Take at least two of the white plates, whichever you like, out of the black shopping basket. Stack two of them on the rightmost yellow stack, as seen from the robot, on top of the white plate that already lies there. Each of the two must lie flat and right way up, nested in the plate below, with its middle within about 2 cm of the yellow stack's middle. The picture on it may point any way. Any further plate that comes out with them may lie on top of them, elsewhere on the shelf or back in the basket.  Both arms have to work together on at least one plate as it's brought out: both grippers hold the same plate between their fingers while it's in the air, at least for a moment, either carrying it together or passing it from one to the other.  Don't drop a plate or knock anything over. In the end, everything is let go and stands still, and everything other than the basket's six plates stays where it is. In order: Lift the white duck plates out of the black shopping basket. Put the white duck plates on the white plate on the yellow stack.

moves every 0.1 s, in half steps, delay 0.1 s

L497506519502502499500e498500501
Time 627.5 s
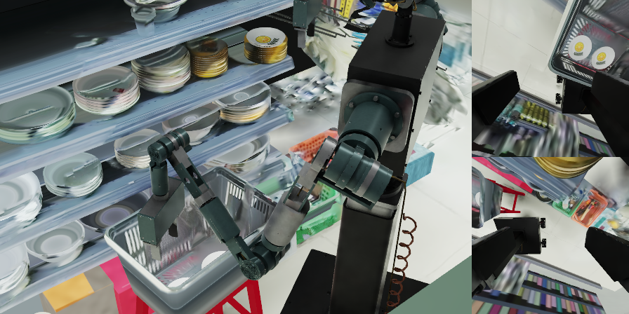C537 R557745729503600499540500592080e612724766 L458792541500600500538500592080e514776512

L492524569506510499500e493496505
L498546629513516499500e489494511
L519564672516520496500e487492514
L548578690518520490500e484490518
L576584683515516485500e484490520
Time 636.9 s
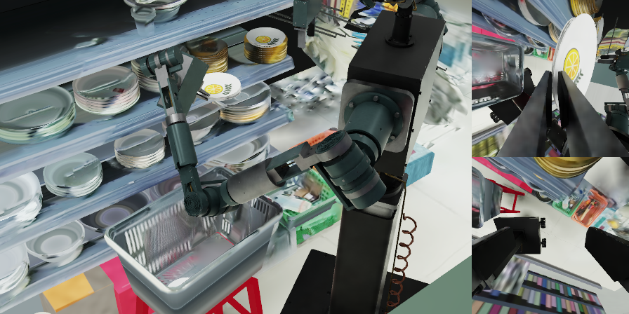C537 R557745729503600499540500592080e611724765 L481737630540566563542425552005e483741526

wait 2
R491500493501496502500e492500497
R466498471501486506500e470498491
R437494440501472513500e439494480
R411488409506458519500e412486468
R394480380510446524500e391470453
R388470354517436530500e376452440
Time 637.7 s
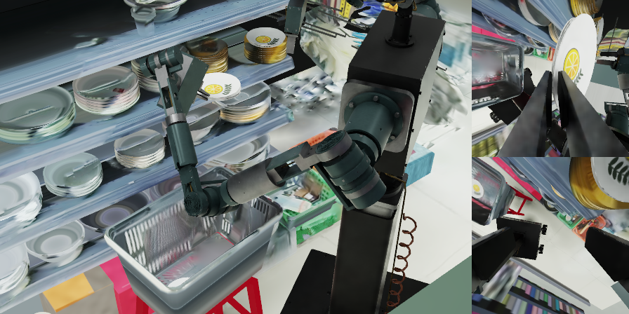C537 R545744718494600501522501598080e600722762 L481737630540566563542425552005e483741526

R393462335527428532500e371430422
R405458323538422534500e374408408
R421458320546420537500e387392394
R439464326552422536500e408382385
R453472339559426536500e427380379
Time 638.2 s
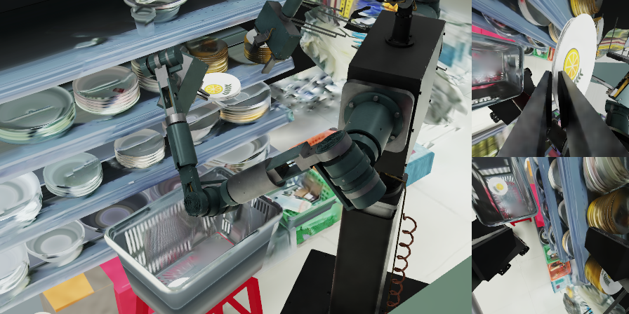C537 R516734670456589514455465582080e567700738 L481737630540566563542425552005e483741526

R466480360560432533500e448386379
R477488386556442530500e469400387
R483492414550454526500e484418402
R489496439541466520500e494440424
R496498465524480511500e498464455
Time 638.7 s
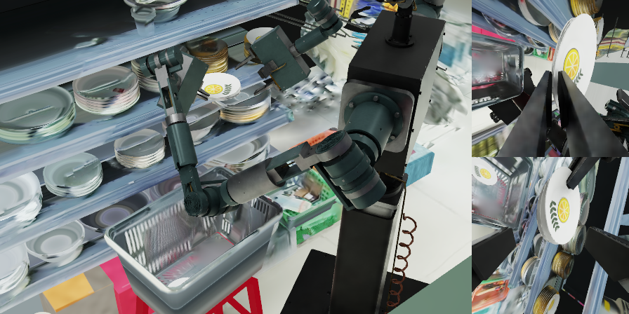C537 R508730639425563519441423523080e556675711 L481737630540566563542425552005e483741526

R499500487509492505500e500486485
hold
hold
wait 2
L506492498503500497496
L510488493507500495496
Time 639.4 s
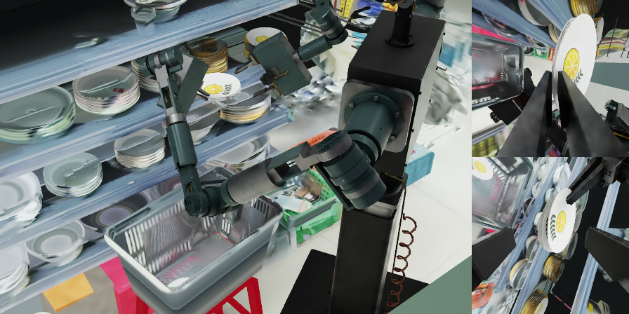C537 R507730635421559518443419514080e556671705 L481736630541566563541425552005e483742526

L512486493507500497496
L514486492507500497496
L514486492507500495496
L512488493507500495496
L515484494
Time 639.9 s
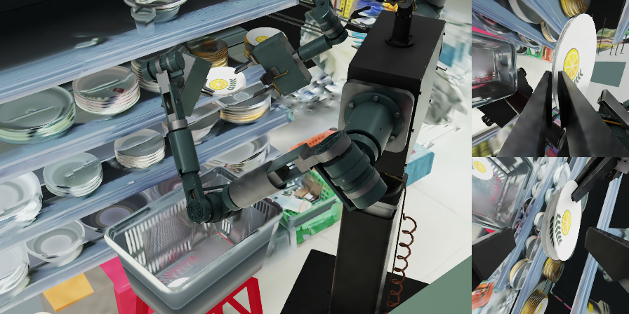C537 R507730635421559518443419514080e556671705 L484733629543561567539421547005e484745524

L517480495
L510488498
L502496499
hold
hold
